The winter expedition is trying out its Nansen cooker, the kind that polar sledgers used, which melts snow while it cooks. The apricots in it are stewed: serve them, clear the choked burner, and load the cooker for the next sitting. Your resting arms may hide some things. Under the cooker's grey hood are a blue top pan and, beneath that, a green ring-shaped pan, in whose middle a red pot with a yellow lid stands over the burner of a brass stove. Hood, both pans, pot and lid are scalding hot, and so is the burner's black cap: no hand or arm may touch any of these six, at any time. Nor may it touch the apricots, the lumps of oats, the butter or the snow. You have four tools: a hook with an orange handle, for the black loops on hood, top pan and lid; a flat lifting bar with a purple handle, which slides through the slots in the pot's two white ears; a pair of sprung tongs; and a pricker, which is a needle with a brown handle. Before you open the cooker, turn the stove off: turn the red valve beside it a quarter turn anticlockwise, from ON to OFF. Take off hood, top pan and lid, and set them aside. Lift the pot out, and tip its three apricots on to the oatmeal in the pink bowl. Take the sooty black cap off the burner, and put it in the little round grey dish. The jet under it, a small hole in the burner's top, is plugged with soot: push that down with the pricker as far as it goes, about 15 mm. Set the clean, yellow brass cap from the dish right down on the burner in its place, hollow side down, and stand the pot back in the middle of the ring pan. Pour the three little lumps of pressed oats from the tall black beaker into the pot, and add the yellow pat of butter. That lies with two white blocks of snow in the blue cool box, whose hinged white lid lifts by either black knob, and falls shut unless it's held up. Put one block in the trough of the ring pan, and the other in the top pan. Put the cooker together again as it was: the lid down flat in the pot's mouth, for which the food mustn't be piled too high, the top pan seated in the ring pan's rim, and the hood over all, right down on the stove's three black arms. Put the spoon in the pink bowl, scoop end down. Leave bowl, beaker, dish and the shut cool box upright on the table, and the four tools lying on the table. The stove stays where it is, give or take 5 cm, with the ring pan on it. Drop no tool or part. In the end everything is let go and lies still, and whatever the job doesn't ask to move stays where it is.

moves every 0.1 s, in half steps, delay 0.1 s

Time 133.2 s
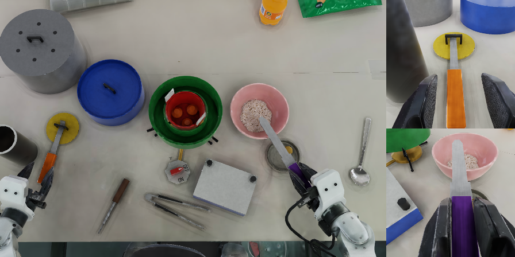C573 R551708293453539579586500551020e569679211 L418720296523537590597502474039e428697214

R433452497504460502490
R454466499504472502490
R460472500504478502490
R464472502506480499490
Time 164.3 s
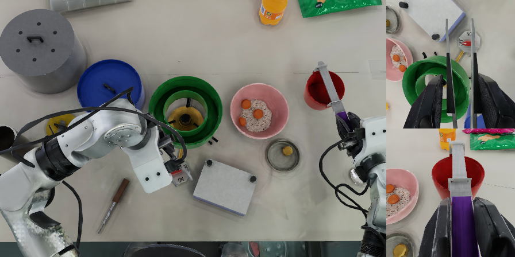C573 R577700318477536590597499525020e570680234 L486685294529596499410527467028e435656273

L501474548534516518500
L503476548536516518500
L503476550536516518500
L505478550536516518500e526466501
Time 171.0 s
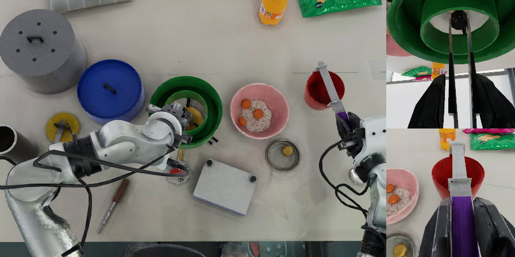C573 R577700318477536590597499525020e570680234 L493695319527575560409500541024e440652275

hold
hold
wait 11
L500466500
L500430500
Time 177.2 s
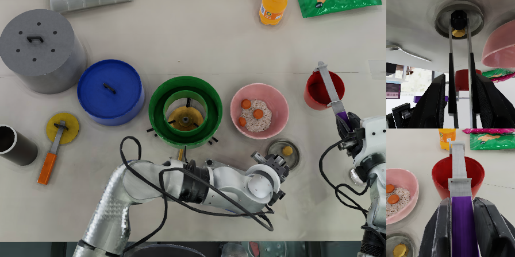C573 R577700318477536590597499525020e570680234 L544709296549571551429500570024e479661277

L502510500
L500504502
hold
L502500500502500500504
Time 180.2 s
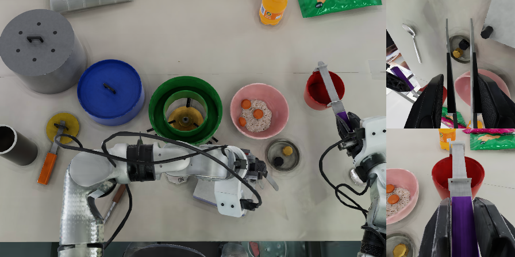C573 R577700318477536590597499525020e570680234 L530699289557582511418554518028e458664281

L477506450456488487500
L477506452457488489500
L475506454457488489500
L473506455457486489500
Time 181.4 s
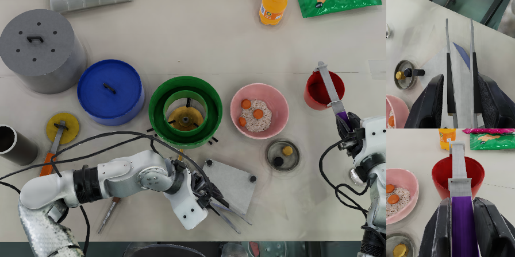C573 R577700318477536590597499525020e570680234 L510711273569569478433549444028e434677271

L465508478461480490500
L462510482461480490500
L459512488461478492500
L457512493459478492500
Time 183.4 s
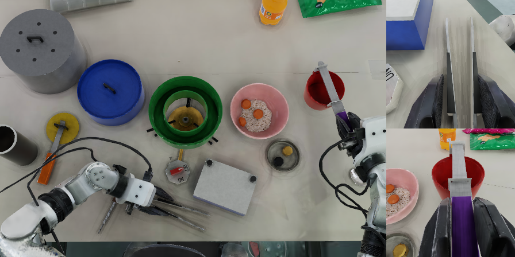C573 R577700318477536590597499525020e570680234 L487730273582548469464501407028e425686257

L501498492498500498519
L501498492498500498519
L501498492498500498509
L504496496
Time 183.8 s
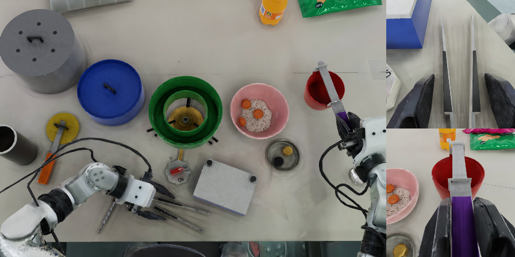C573 R577700318477536590597499525020e570680234 L487731272582548469464501407045e425686257

L502496498
hold
L502496500
hold
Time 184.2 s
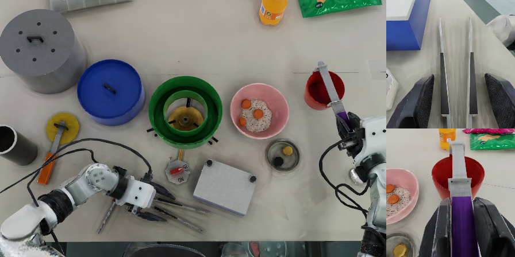C573 R577700318477536590597499525020e570680234 L487731272582548468464500407046e425686257

hold
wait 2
L492470503
L485440506
L483436510498488504487
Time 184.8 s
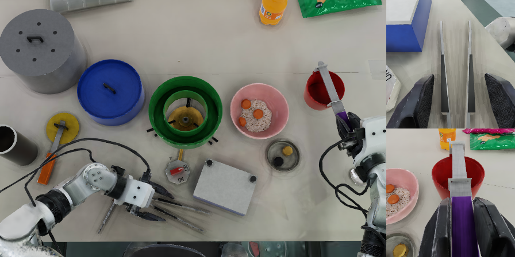C573 R577700318477536590597499525020e570680234 L485728272582548469465501406046e423684256

L489446511495476507487
L491470513493466511493
L491484513493464513500
L489494511496462515500
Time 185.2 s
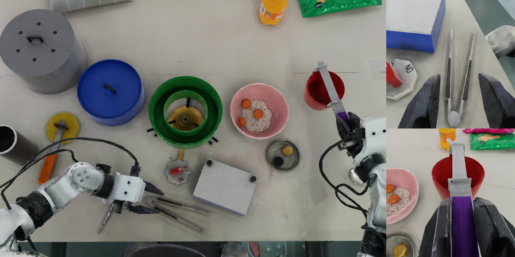C573 R577700318477536590597499525020e570680234 L482720275583552480479496402034e418674253

L487498511496462517500
L487498509494462517500
L485500510494460517500
L481502508494460517500
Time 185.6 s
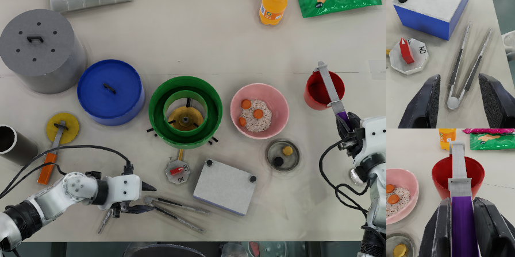C573 R577700318477536590597499525020e570680234 L479719277580561499504493400034e416667250

L479502508494460517500
L479502508494460517500
L477502507494460517500
L477504507494460515500
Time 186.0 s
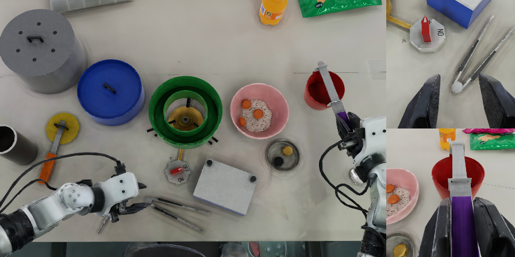C573 R577700318477536590597499525020e570680234 L475719279571569516529492405034e415661246

L475504507494460515500
L473504507492460515500
L471504507492460515500
L471504507492460515500
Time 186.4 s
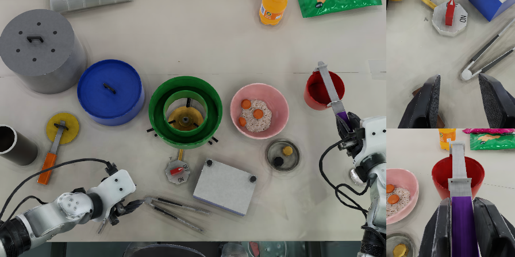C573 R577700318477536590597499525020e570680234 L471719280559575530553492415034e415656244

L471504507494460515500
L469504507494460515500
L469502507494460515500
L477502507495474509500
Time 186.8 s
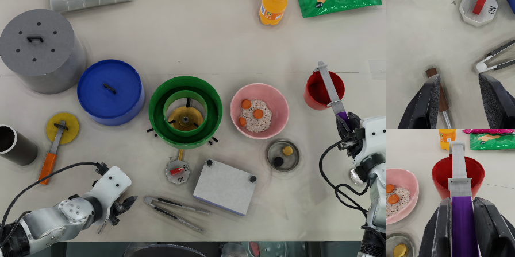C573 R577700318477536590597499525020e570680234 L466719282543581539573495431034e415654243

L480502504495478509500
L478502504497478508500
L478502504497478510500
L482502504497484508500
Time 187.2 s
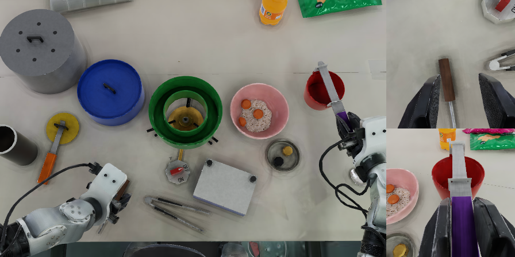C573 R577700318477536590597499525020e570680234 L462719283533584543582497443034e415654243

L482502504497484506500
L482502504497482506500
L482502504499482508500
L488500503501488506500
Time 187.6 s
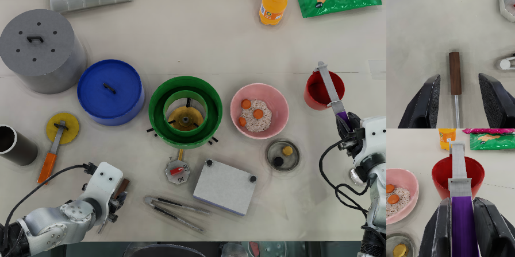C573 R577700318477536590597499525020e570680234 L459719283524586544588499453034e415654243

L496500502
L498500504
L498500504
L498500504
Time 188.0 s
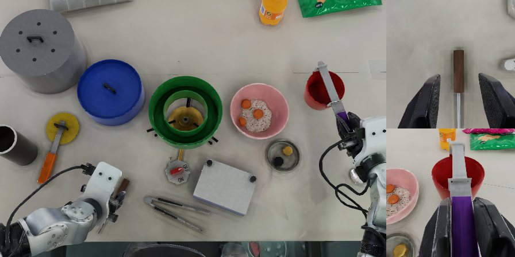C573 R577700318477536590597499525020e570680234 L459720283521587545590500456034e415654243

L498500504
L498500504
L498500504
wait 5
L503518508
L503534514
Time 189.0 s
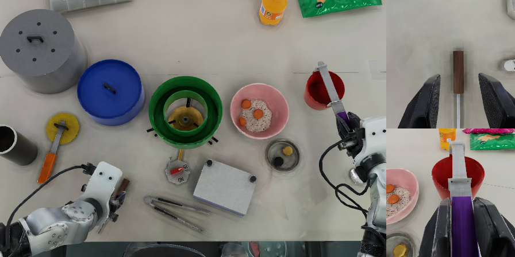C573 R577700318477536590597499525020e570680234 L459720283522587545590500456034e415655244

L501536514
L497530512
L499526508
L499524506
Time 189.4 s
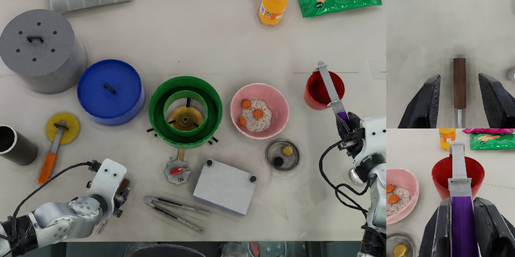C573 R577700318477536590597499525020e570680234 L460725286522587545590500456034e415660247

L497520506
L498512504
L498512502
L500514500
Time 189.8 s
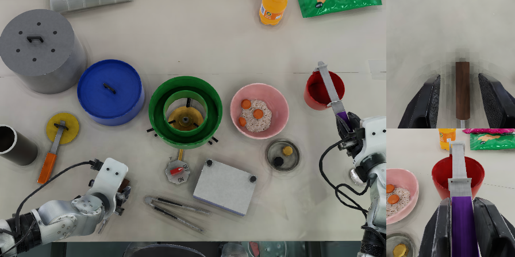C573 R577700318477536590597499525020e570680234 L460728287521587545590501456034e415663248

L500518502
L500516502
L500510502
L500504500
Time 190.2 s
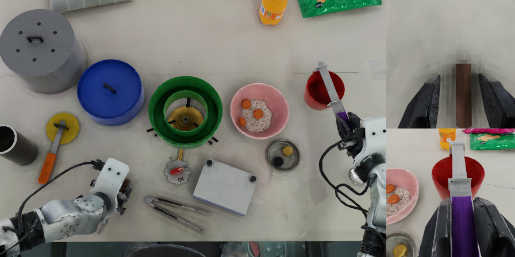C573 R577700318477536590597499525020e570680234 L460731287521587545590501456034e415665249

L500502498500498500467
L500502498500498500467
L502502498500500498482
L502502496500500498487
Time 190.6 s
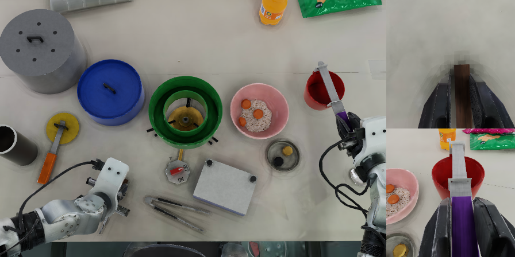C573 R577700318477536590597499525020e570680234 L460731288520587546590501457014e415666249

L500502496500500500487
L500500496500500500488
L500500496
hold
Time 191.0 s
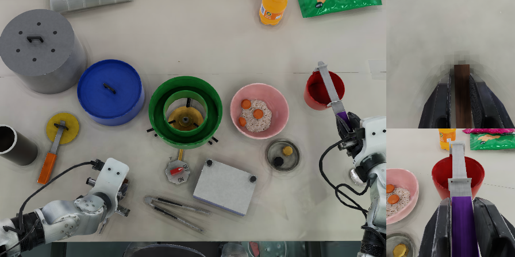C573 R577700318477536590597499525020e570680234 L460731288521586546590501457014e415666249

hold
hold
L498496500500512500490
L496492500500522500490
L492488505500534502490
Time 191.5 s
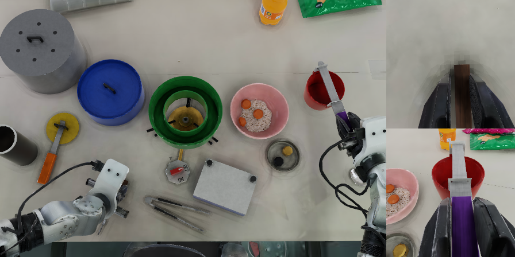C573 R577700318477536590597499525020e570680234 L460731287523587544589500454014e415665249

L491486509502538502490
L491490511502542502490
L491494511502542502490
L489496513504544502490
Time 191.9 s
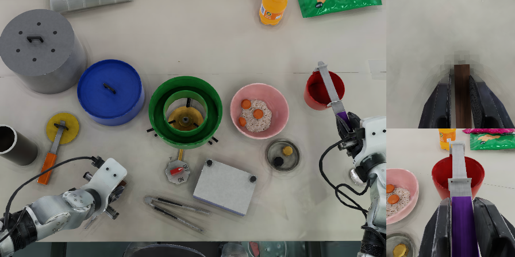C573 R577700318477536590597499525020e570680234 L459730287533587537575499434014e415661248

L487496513504542502490
L487496513504542502490
L490494515504542502490
L492494515504544500490
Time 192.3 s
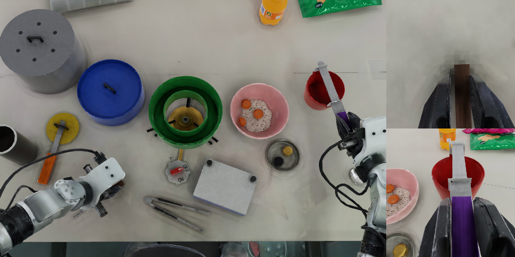C573 R577700318477536590597499525020e570680234 L458730287542587526555499416014e415661248

L492494515504544500490
L492496515504544500490
L492494515504542502490
L492498515504542502490
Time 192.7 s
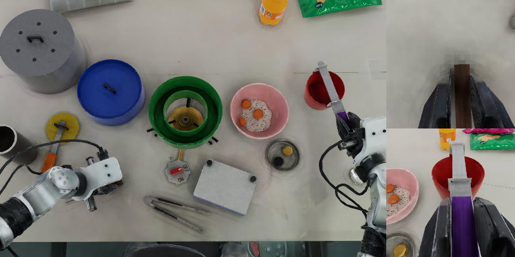C573 R577700318477536590597499525020e570680234 L457730287548587514530498405014e416663249

L490500515506542501490
L492504515506538499490
L492504515504534500490
L496500515504520500490
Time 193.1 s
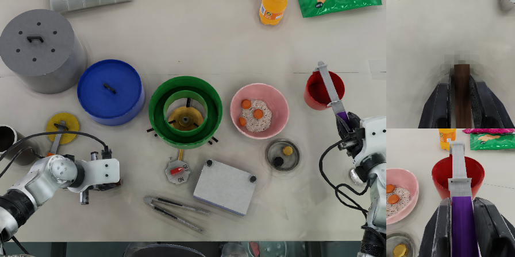C573 R577700318477536590597499525020e570680234 L456731288550586503508499400014e416666252

L494500515504506502490
L493498511504498502514
L495498511502498502512
L495498511502498502508
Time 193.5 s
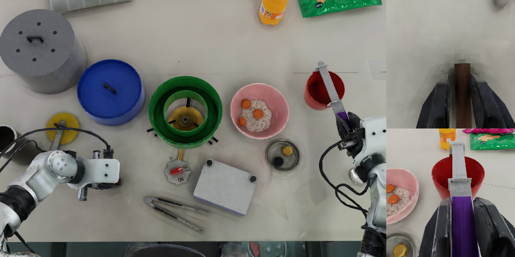C573 R577700318477536590597499525020e570680234 L456732288551586498498499400020e417667253

L497496512
L499496510
L501496508
L501496506503498510500
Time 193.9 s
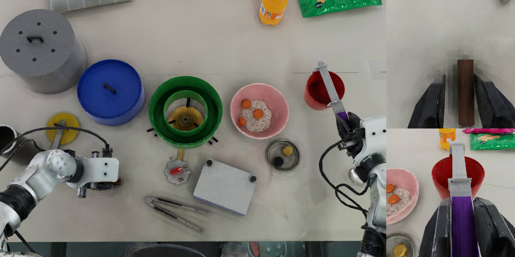C573 R577700318477536590597499525020e570680234 L455732289550587499499499400024e417667254

L502496504502500522500
L502498498502500534500
L499504494498500540500
L497506492497500545500
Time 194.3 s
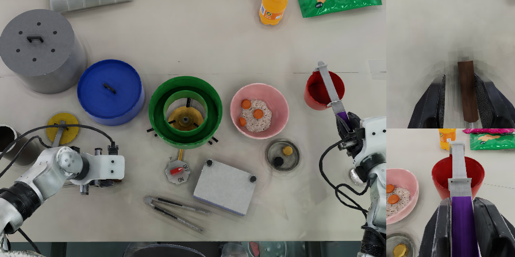C573 R577700318477536590597499525020e570680234 L455731290537593501500501400024e418666255

L495506494499500546500
L491504493499498548500
L491502493499498548500
L489502495499498548500e539518546
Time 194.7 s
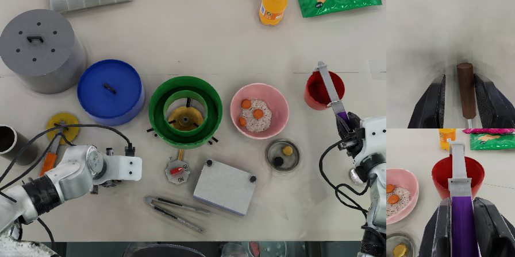C573 R577700318477536590597499525020e570680234 L456731290511599501499501400024e422667262

L487502495499498548500e545518547
L488498499501498542500
L488496501502498538500
L490500499501498524500
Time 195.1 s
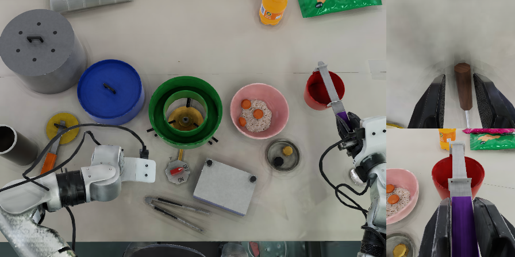C573 R577700318477536590597499525020e570680234 L456731290485599500498500400024e430669270

L492500499501498512500
L494500501
hold
hold
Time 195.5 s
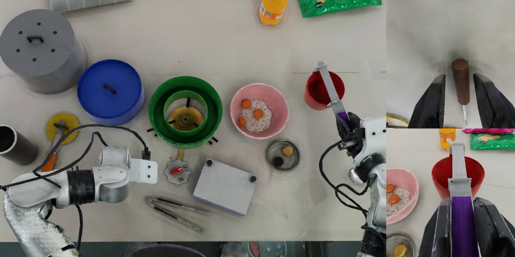C573 R577700318477536590597499525020e570680234 L455731289478598500500500400024e433669272

hold
hold
hold
hold
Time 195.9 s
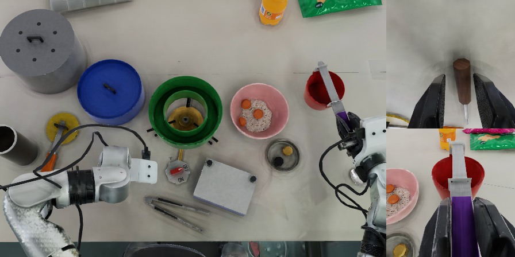C573 R577700318477536590597499525020e570680234 L454731290478597501499500400024e433669272

L500500500500494502500
L502502500500488502500
L502502500500482502500
L500502498500478500500
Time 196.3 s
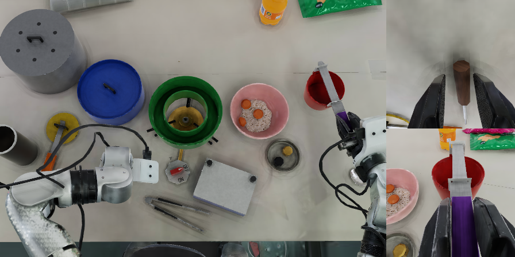C573 R577700318477536590597499525020e570680234 L455731290477597500502501400024e434670272

L500502496500484500500
L500500498500490500500
L500500498498496498476
L500502498498498498476
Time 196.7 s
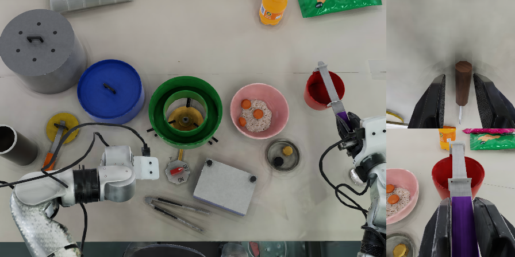C573 R577700318477536590597499525020e570680234 L455731290476597500510502400019e434671273

L500502498498498498488
L500502496498498498488
L500502496498500500488
hold
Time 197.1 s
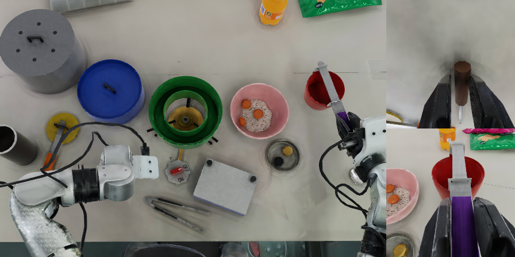C573 R577700318477536590597499525020e570680234 L455731290477597499511502401013e434671273

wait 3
L500470500500500496490
L498438502501500494490
L498428514506502479490
L498438518509504467490
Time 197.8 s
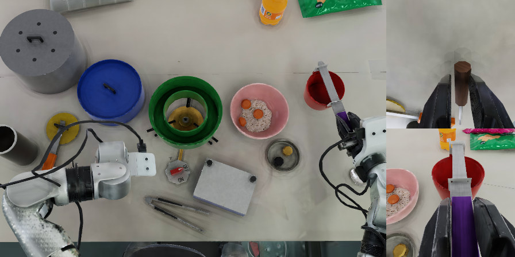C573 R577700318477536590597499525020e570680234 L454725291479598499512502401013e432667271

L511440527512502459490
L528436535515502454490
L539432540515496454490
L539426544517492456490
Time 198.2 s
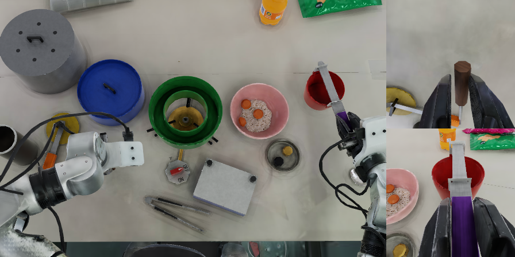C573 R577700318477536590597499525020e570680234 L455715294502600504514504401013e424662265

L545422543518488458490
L547420543518486458490
L549420543518484458490
L551418543520482460490
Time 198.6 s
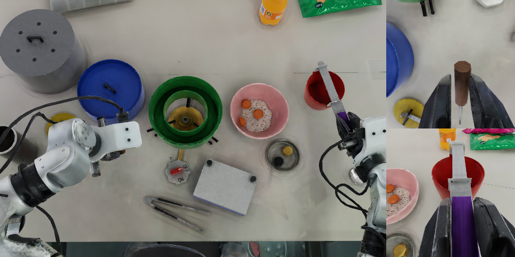C573 R577700318477536590597499525020e570680234 L462704300526596513522507403013e423660263

L549418541520482460490
L548420539520482460490
L544422539522482459490
L542426536520482460490
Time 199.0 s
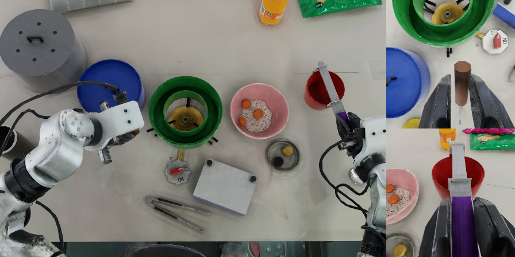C573 R577700318477536590597499525020e570680234 L471692307545585525534510406013e424661264

L538430534522482459490
L538432532522484459490e500512502
L533434529524486459490e498516498
L535438528524488457490
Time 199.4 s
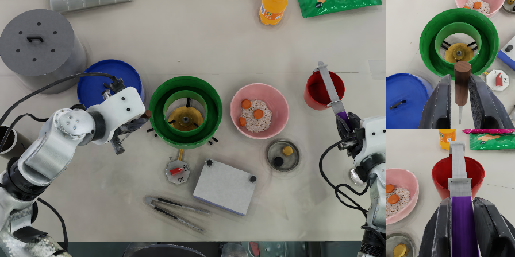C573 R577700318477536590597499525020e570680234 L478682312560570539545511411013e425664266

L535444528524488457490
L535444528524488457490
L537452528524486457490
L541460528524486457490
